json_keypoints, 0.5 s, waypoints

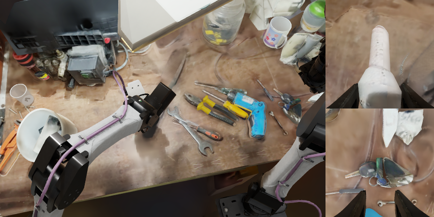R 314 -599 142, 6 -27 -96, -98 -19 0, 30. L 381 -9 82, 60 16 -78, 24 -97 -1, 43. Camera -18 -19 857, 44 -9 -90, -20 -98 0
{"right": {"points": [307.1, -566.1, 256.8, 338.4, -593.9, 141.6, 289.0, -603.7, 141.5]}, "left": {"points": [308.9, -28.2, 175.5, 388.4, -39.7, 81.1, 373.6, 21.2, 82.0]}}

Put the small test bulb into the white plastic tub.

{"right": {"points": [307.0, -566.0, 257.1, 338.6, -593.9, 141.9, 288.7, -603.7, 141.8]}, "left": {"points": [306.7, -23.1, 206.6, 383.4, -14.8, 114.1, 378.6, 4.6, 114.0]}}
